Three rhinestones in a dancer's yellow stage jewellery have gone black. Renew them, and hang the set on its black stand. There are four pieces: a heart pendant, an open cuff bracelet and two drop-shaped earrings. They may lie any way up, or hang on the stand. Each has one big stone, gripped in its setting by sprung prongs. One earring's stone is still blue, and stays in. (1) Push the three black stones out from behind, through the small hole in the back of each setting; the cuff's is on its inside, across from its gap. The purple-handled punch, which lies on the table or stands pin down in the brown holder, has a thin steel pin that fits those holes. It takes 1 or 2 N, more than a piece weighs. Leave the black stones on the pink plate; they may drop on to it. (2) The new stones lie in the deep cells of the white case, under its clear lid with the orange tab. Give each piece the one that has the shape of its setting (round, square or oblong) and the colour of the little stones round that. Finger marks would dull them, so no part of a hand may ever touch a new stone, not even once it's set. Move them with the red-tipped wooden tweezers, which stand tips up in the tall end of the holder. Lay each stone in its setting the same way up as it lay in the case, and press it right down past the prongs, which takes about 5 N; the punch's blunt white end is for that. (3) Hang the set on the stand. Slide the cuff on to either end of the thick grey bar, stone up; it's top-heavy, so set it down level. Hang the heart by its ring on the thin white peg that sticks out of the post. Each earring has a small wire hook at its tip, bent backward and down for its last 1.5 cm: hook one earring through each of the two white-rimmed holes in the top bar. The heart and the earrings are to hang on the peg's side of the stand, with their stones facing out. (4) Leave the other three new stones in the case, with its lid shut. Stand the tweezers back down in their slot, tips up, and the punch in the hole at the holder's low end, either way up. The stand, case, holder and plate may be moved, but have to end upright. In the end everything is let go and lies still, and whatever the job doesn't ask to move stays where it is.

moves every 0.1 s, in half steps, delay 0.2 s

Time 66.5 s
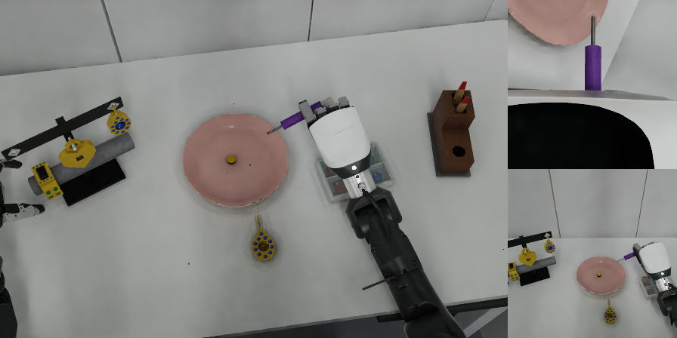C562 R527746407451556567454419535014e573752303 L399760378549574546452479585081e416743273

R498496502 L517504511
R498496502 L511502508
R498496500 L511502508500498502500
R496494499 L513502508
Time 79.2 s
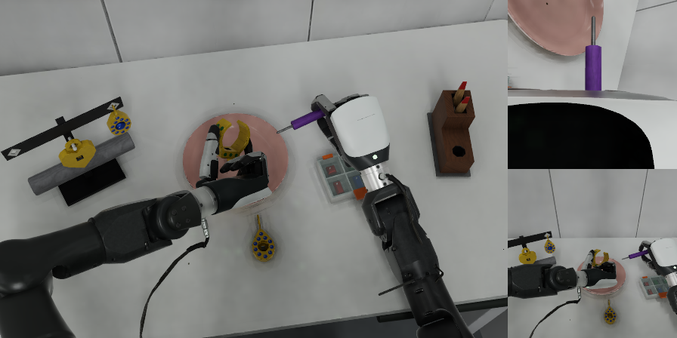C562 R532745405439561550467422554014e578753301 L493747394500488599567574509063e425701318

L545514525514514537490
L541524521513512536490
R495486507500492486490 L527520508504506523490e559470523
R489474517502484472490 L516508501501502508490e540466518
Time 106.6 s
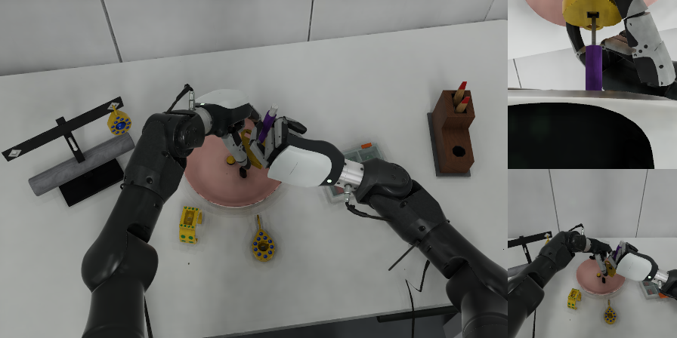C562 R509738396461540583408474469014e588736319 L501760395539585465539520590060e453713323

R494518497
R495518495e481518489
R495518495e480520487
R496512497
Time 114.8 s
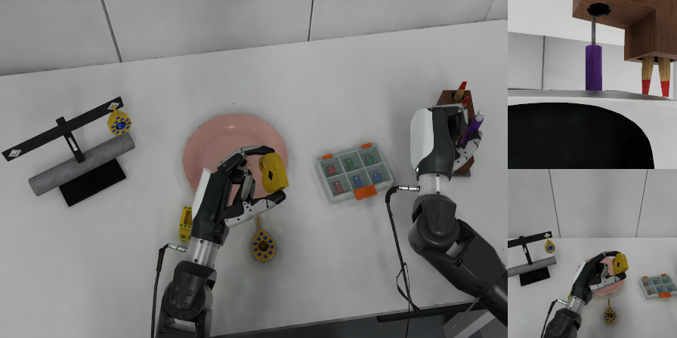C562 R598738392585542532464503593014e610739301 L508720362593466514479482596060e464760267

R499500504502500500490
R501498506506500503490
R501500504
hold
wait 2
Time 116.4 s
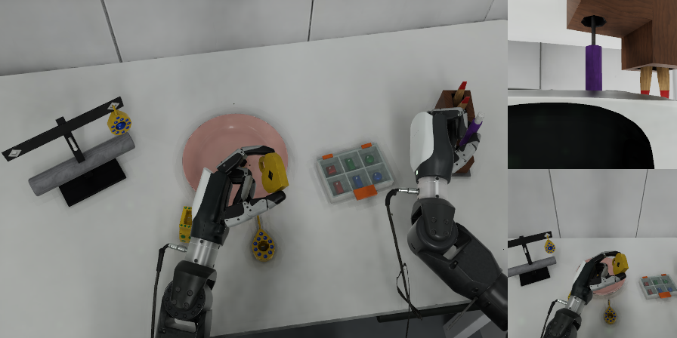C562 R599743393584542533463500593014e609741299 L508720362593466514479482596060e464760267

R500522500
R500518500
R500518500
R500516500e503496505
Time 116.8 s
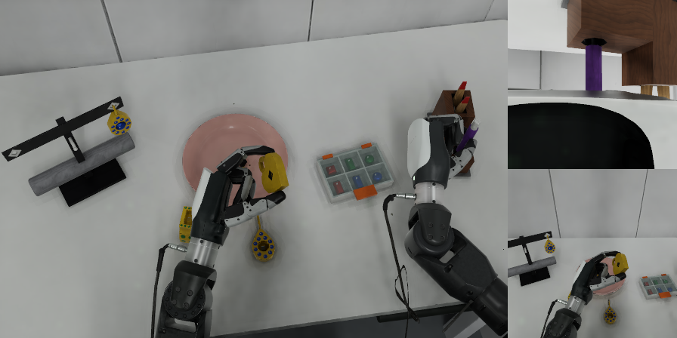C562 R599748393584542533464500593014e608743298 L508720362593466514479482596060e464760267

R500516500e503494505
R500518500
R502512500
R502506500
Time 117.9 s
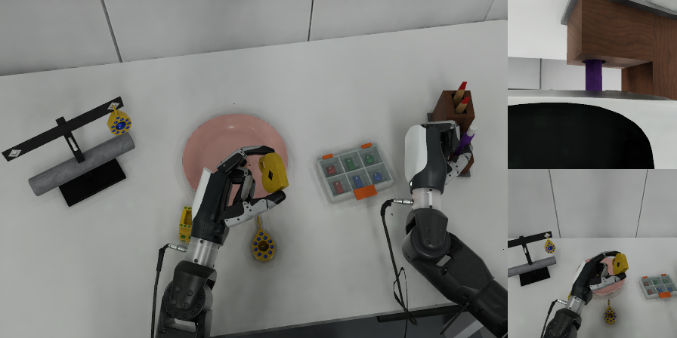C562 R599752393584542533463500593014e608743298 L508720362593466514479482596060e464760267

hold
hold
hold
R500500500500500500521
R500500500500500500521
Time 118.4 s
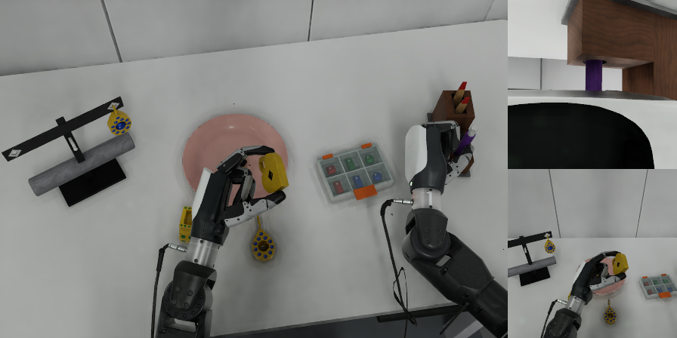C562 R599752393585542533464501593015e607743298 L508720362593466514479482596060e464760267

R498500500502500500511
hold
hold
R498496502
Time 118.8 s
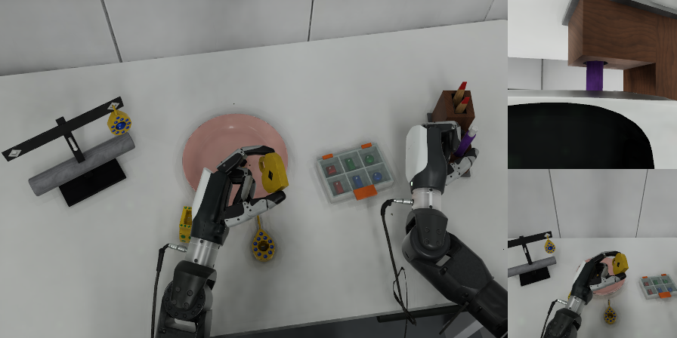C562 R599752393585542532464500593031e607743298 L508720362593466514479482596060e464760267

R498496502
R481498495
R463498488
R450500484
R448500484
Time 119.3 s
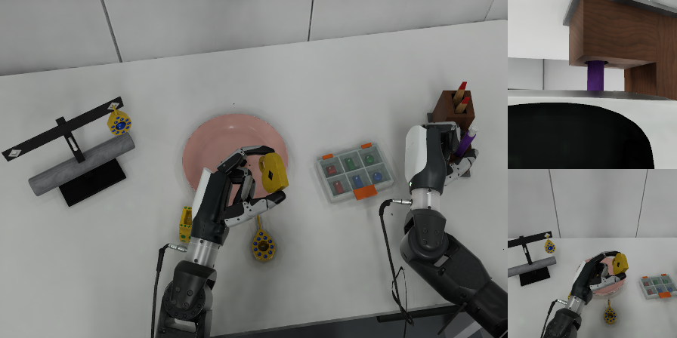C562 R597752392585542531466500594031e606744298 L508720362593466514479482596060e464760267

R454496483498492514500
R460490482496486526500
R467482481499484530500
R473480480501482533500
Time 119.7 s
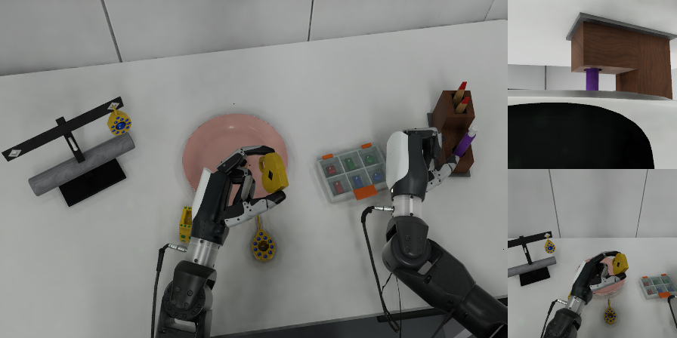C562 R587752389579551535461498592031e604746297 L508720362593466514479482596060e464760267

R473480480501482535507
R475478480501484535507
R475476480500482536508
R475476480502482537507
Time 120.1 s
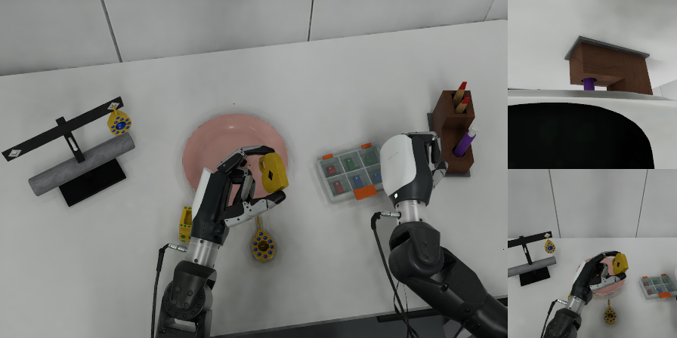C562 R581749385560568541453489587035e607746294 L508720362593466514479482596060e464760267

R477476480503484535508e509508471
R476478482501484535507e503512470
R477480480501486535508
R473480480503484535507
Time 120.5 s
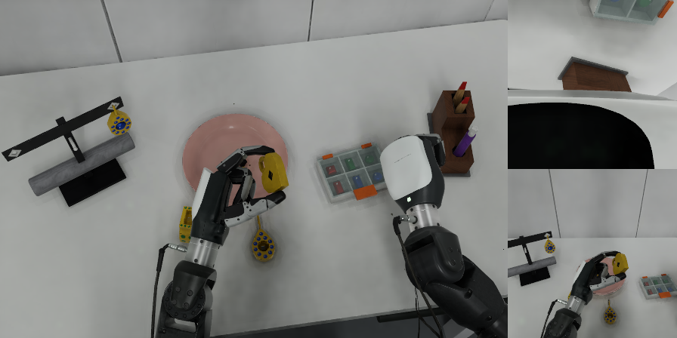C562 R576746381535581546448476582041e610746289 L508720362593466514479482596060e464760267

R471482479502484537508
R477480480503484535507
R478480482503486535508e493516467
R478478482503486535507e485520465
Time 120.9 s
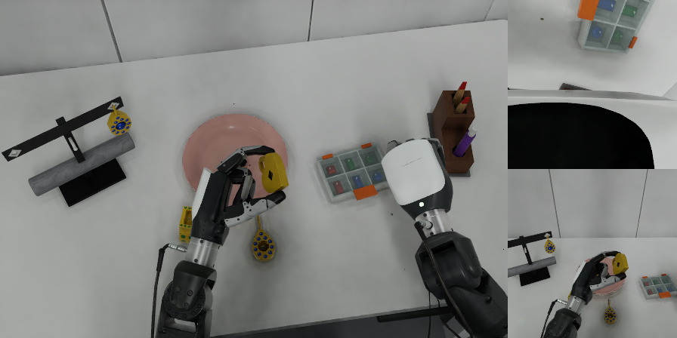C562 R569743377507587548446462576048e610748284 L508720362593466514479482596060e464760267

R473482482503484535509
R473482480503484535507
R473482480501486535508
R473482482501486535507e484516475
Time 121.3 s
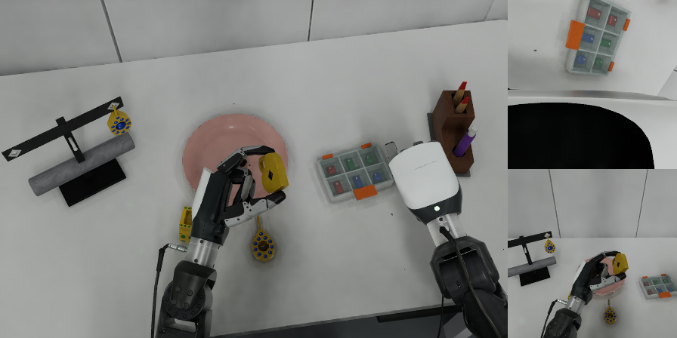C562 R564740374479585548450449570055e609750279 L508720362593466514479482596060e464760267

R472480483503484535509e480518475
R470482483503484535507
R473484482501486535508
R469484481501484535507
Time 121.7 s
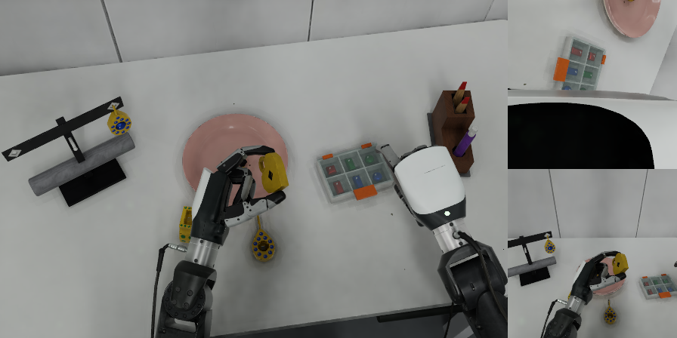C562 R558736371453576544457436564062e607752275 L508720362593466514479482596060e464760267

R468482483501484535509
R468484483501484535507
R466482483501484535508
R464482482501484535507
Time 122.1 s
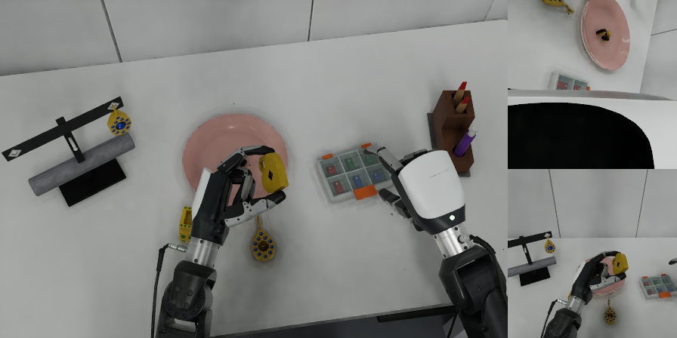C562 R551732367430561537468427560070e604754272 L508720362593466514479482596060e464760267

R462480482500486536509
R460480482500486536508
R458480481500484536507
R456478481500482536505
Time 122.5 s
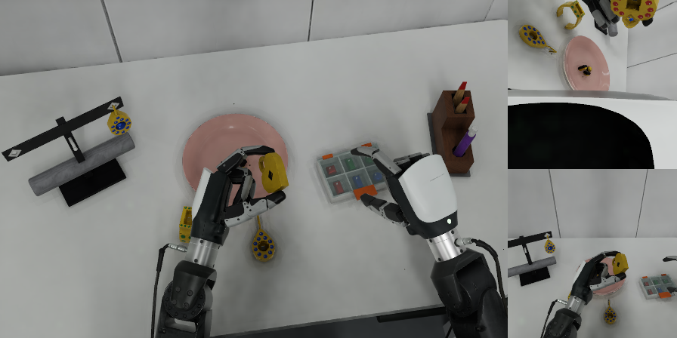C562 R544728364414541529481421558077e599757271 L508720362593466514479482596060e464760267

R454478481498484536500
R452474480498484536500
R450472480500484536500e475508506
R450472482501484535500e478506509
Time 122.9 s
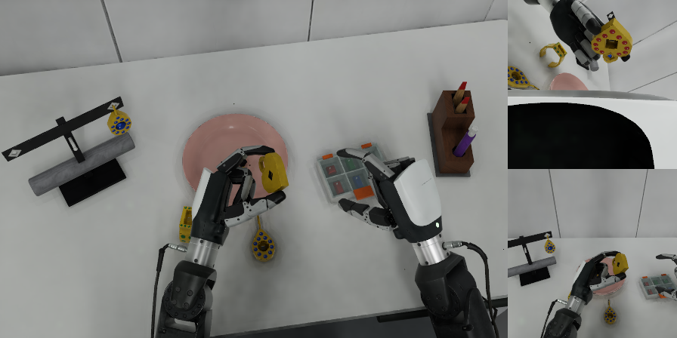C562 R535724360403518518495419559079e592759270 L508720362593466514479482596060e464760267

R466482487499490520500
R469482489499492518500
R471480491501492520500
R471480493501492518500e488502512
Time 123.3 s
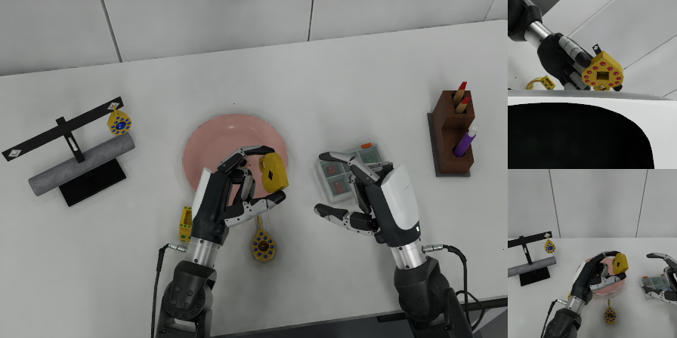C562 R528721358401501510505420560079e588760271 L508720362593466514479482596060e464760267

R479484495502494512500e502498512
R480490497503496507500
R485496504
R485496504
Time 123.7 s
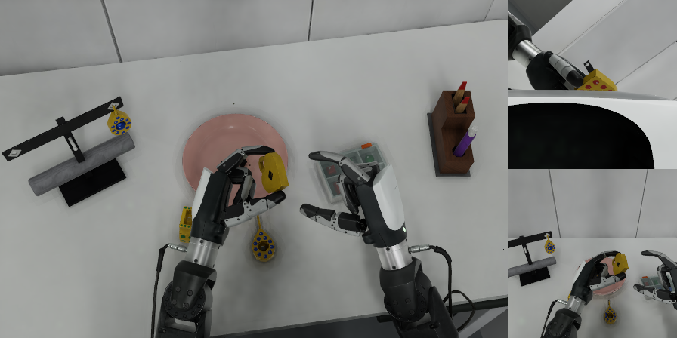C562 R523719357400492506510421560079e584761272 L508720362593466514479482596060e464760267

R485494504501500504500
R485494504e504496515
R485494504e509496518
R490496500
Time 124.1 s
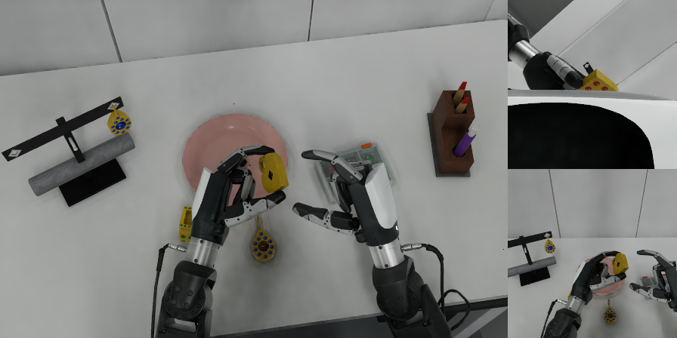C562 R520719358401489506512421561079e583761274 L508720362593466514479482596060e464760267

R498496502
R502496502
R504496501
R504496501
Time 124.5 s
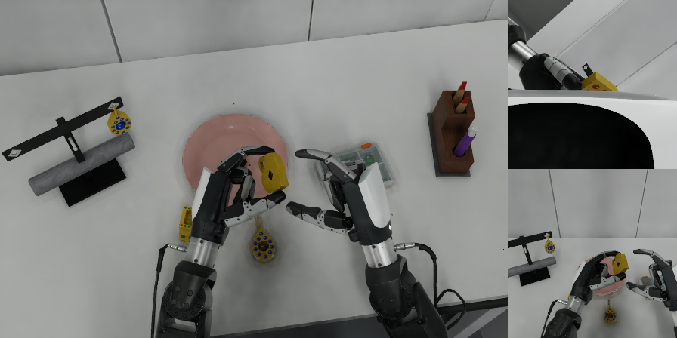C562 R519719358401490505511421561079e584761275 L508720362593466514479482596060e464760267

R504496501
R502496500
R502496500
hold
hold
R502496500
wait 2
R489502506
R476502510
R480502509
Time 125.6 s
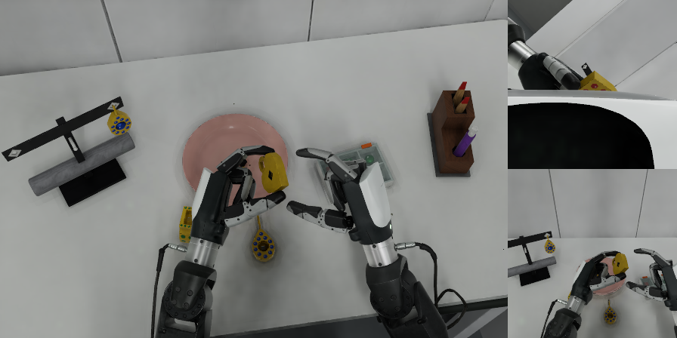C562 R519718358401490506511421560079e583761276 L508720362593466514479482596060e464760267

R479500507
R480502509
R481502507e496498515
R483502505e499496516
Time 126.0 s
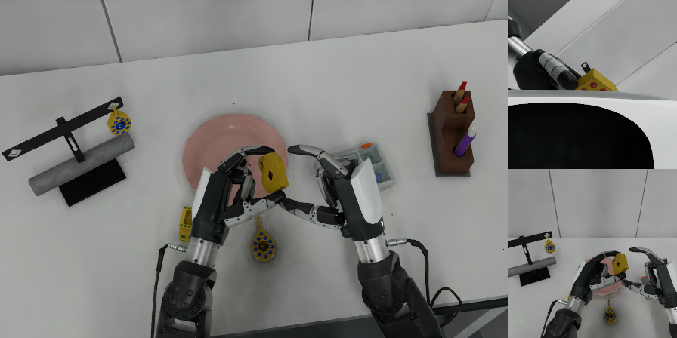C562 R515719360401490506511421560079e581761278 L508720362593466514479482596060e464760267

R481502505
R487502506
R487502506
R485502506
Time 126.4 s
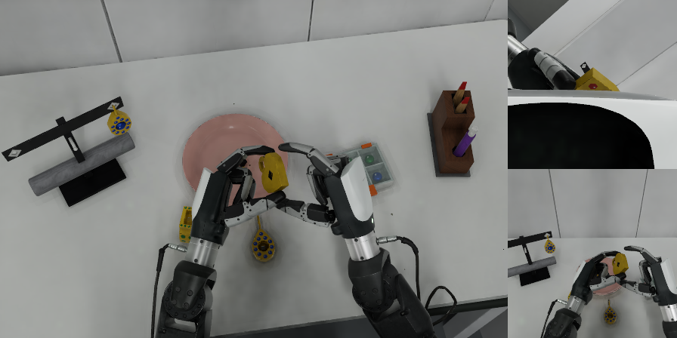C562 R512719361401490505511421560079e580760280 L508720362593466514479482596060e464760267

R490502502
R494500501500500502489
R498500500500500502489e505498505
Re507498505
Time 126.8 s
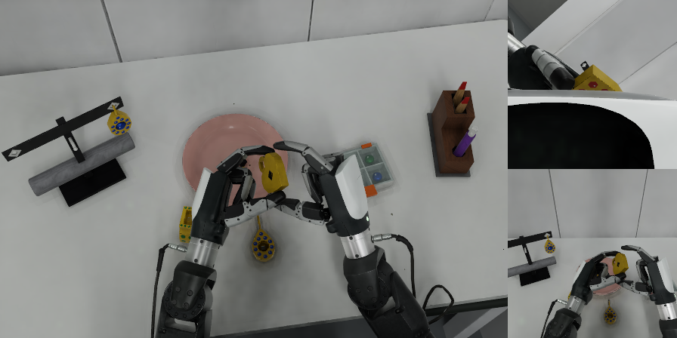C562 R511719362401490506512421560079e579760281 L508720362593466514479482596060e464760267

hold
hold
hold
R500500502500500500485
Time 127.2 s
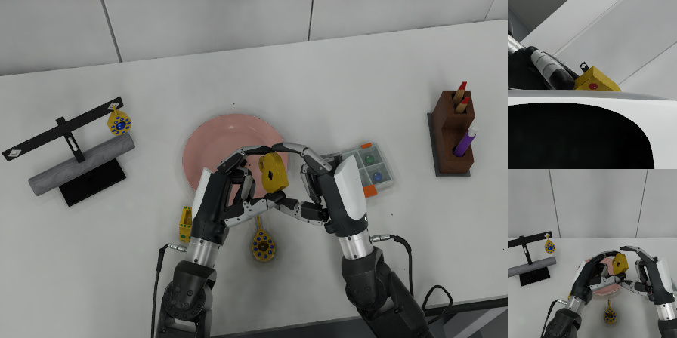C562 R510719362401489505512421560075e580760282 L508720362593466514479482596060e464760267

R500500500500500500485
hold
hold
hold
hold
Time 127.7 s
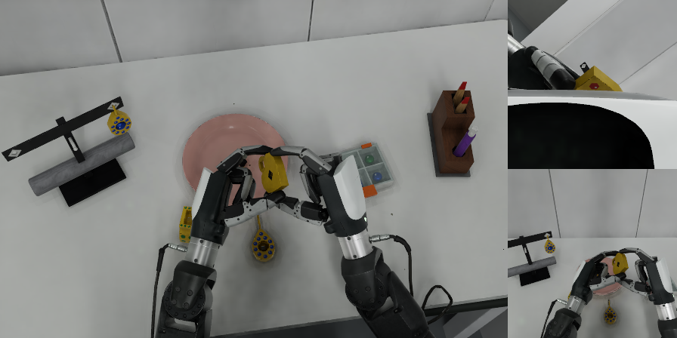C562 R510719362401489505512421560061e580760282 L508720362593466514479482596060e464760267

R500500502498500500486
R500500500498500500486
R500502500500500500487
R500502500500500500487
R500500500500500500487
hold
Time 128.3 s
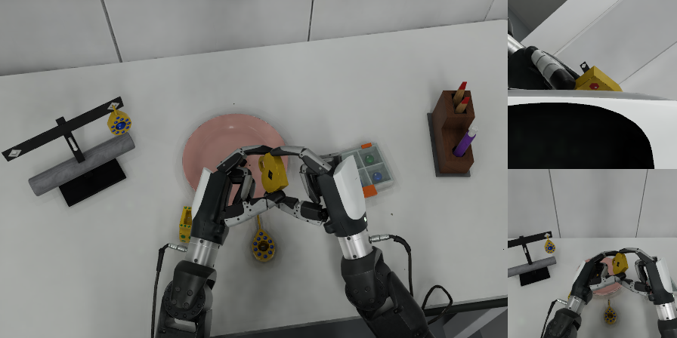C562 R510719362401489505512421560061e580760282 L508720362593466514479482596060e464760267

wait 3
L500500500500500500514
L500500500500500500512
L500500500500500500506
hold
hold
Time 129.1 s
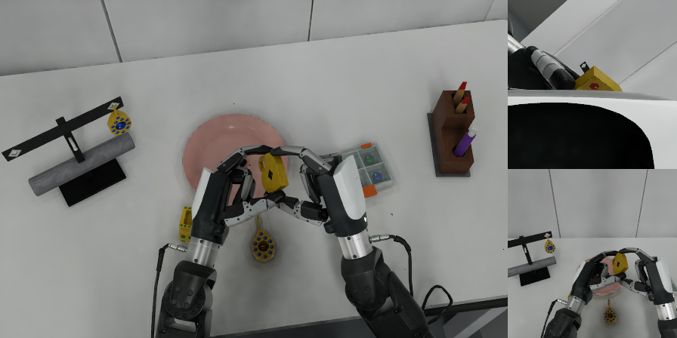C562 R510719362401489506512421560061e580760282 L508720362593466514479482596061e464760267

hold
L500500500500500500526
L500500500500500500526
L500500500500500500513
L500500500500500500505
hold
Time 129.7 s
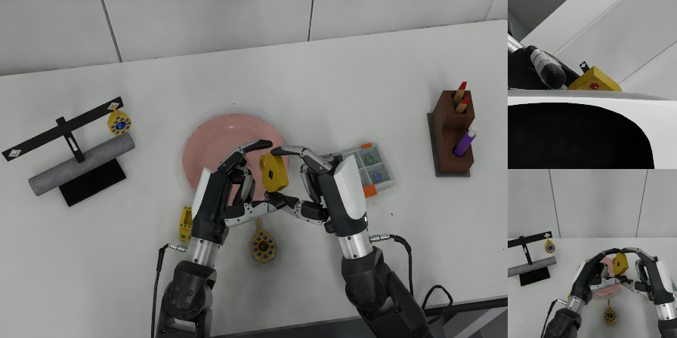C562 R510719362401489506512421560061e580760282 L508720362593466514479482596083e464760267

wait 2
L481504495
L461508492
L447512492
L444514493
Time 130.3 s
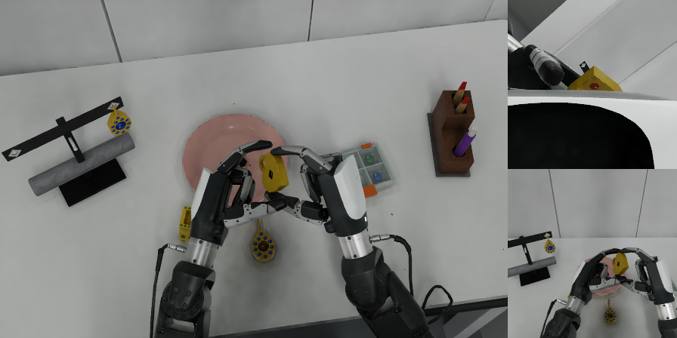C562 R510719362401489506512421560061e580760282 L506720361593466513480482596083e462760266

L438516494499496504500
L432516497499492506500
R507510495506496491490 L423516500498488510500
R515520492511494480490 L421516502496486510500
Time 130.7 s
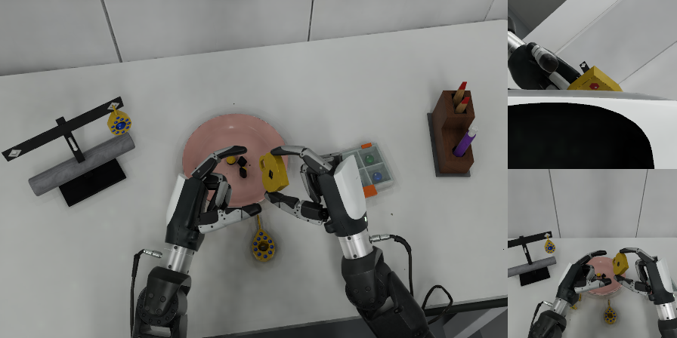C562 R510719362401489506512421560061e581760282 L495722360593467515478482596083e456760264

R517524493514496478490e560482518 L433514502496488510500
R515522492514496478490e560478519 L433516504496488510500
R514522490516492476490 L426516505496486510500
R515518492514494478490 L429514503496488510500
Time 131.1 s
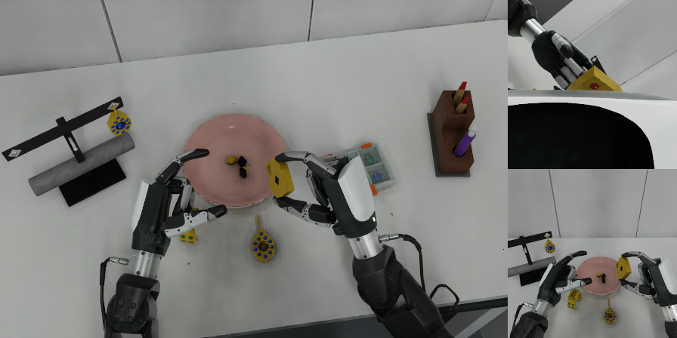C562 R513724360400502503500416555061e589758283 L482724361593472523471481594083e448760261

R517518495514496478490 L429514503496488510500
R515520492516494478490e553468523 L426516505496486510500
R513518494515494480490e555466527 L431516503496486510500
R515520494516494476490 L429516503496486510500
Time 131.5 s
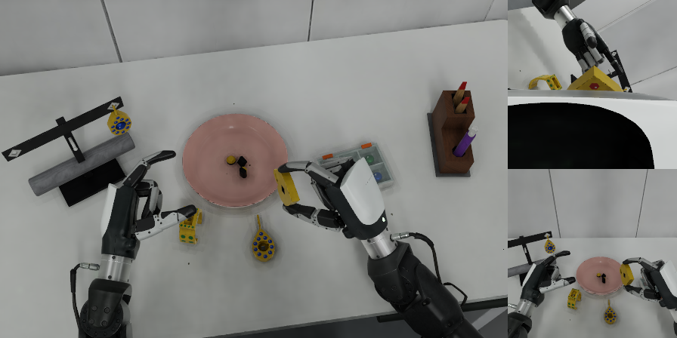C562 R516728359401517500485413546061e598753286 L468726362592478532464480591083e442759259

R513518492516494476490 L424514504496486510500
R515516494513494480490 L428514505497488508500
R515516494513494480490e545460525 L429514503497488508500
R515518494516494478490e548454530 L425516502496486510500
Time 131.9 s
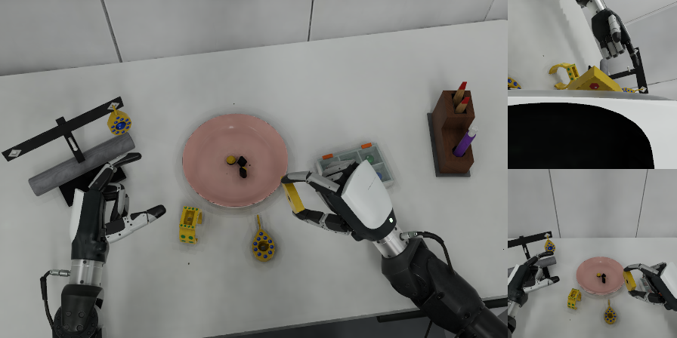C562 R518732357405532499470412537061e606747290 L455728362590484540457480588083e436757257

R515518496516496478490 L429514503496486510500
R517518497518496475490 L457510501497492506500
R519522493521494471490e541452525 L484506501
R521524493521492469490e544444527 L496504501
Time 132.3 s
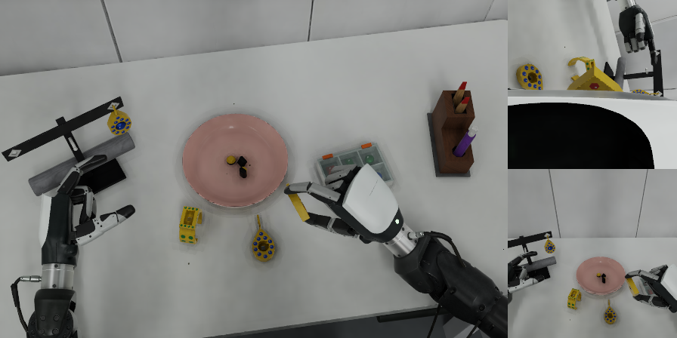C562 R521736356411547500455414526061e614740294 L443730363588488547452479585083e432756256

R523524496521492467490 L498504500
R523522496521494469490
R523522496521494469490
R521524493521492469490e529448523
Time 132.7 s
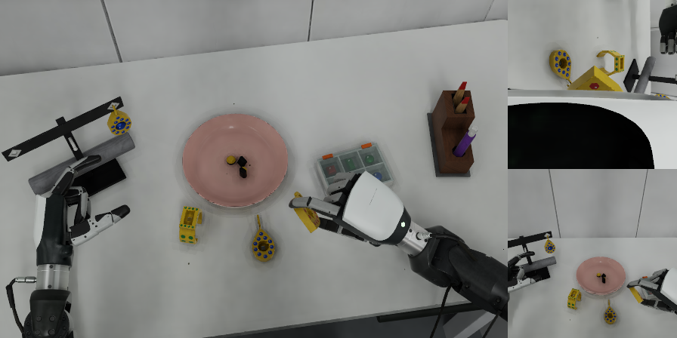C562 R525742354424565504436424511061e621732297 L443730363588489547452479585083e431756256

R521524493521492469490e529444525
R521522493523492467490
R521520495521492469490
R521520495521492469490
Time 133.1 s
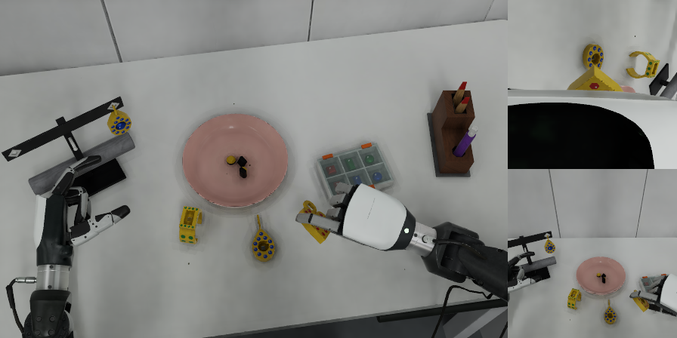C562 R529748352440579510420440496061e625724300 L443730363588489547452479585083e431756256

R521524495521492469490
R521524493519490469490e516456517
R523524494519490469490e513454518
R525522498521490469490
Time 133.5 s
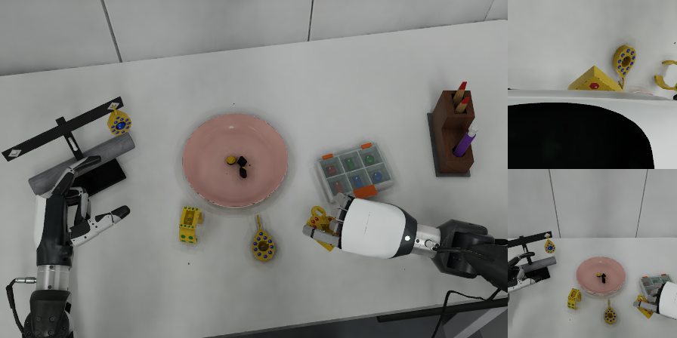C562 R533754350457589519410460484061e628718302 L443730363588489547452479585083e431756255

R525522498521490469490
R525524496521490469490
R525526494519490471490
R519530493514492476490e502474514
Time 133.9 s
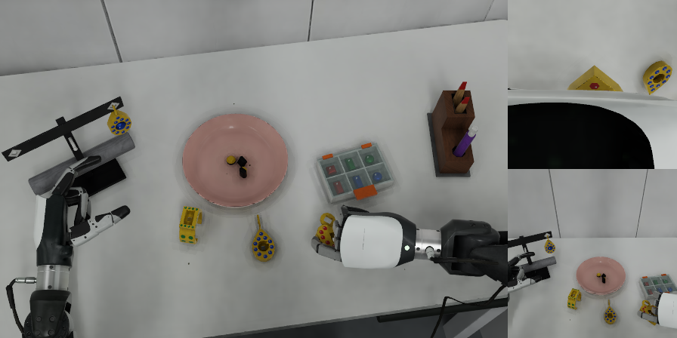C562 R538759350476592531405485473061e630712304 L443730363588489547452479585084e431756255

R515534494509492481490e498480516
R508534499506496489490
R504532503
R500528502
